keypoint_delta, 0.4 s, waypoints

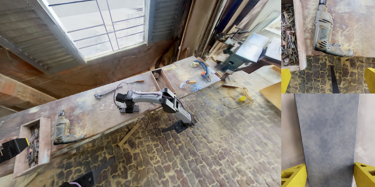R -104 698 242, -15 99 1, -5 -1 100, 58. L -556 410 -36, -19 89 41, 91 0 43, 94. Camera 724, 0 87 50, 100 0 0

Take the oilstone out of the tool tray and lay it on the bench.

R500495499497499485494499512
